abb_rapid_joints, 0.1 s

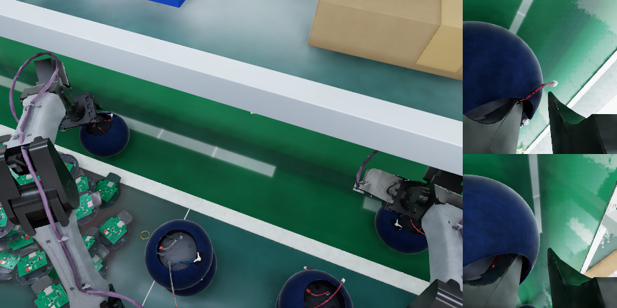R joints -8 116 91 -34 -2 -94, 500 -326 94, 50 -3 -86, 86 -5 50, 27. L joints 39 128 108 -41 2 -87, 451 549 92, 40 29 -87, 70 51 50, 27. Camera 60 -17 809, 48 19 -85, 37 -93 0
T_ROB_R: MoveAbsJ [-7.6,116.0,90.5,-34.1,-2.2,-93.9], vmax, fine, tool0;
T_ROB_R: g_MoveTo 26.9;
T_ROB_L: MoveAbsJ [39.3,127.6,108.3,-41.0,1.9,-86.9], vmax, fine, tool0;
T_ROB_L: g_MoveTo 27.0;

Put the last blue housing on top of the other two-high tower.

T_ROB_R: MoveAbsJ [-7.5,116.0,90.2,-34.1,-1.9,-93.9], vmax, fine, tool0;
T_ROB_R: g_MoveTo 25.9;
T_ROB_L: MoveAbsJ [39.3,127.8,108.3,-41.2,2.5,-86.6], vmax, fine, tool0;
T_ROB_L: g_MoveTo 26.1;
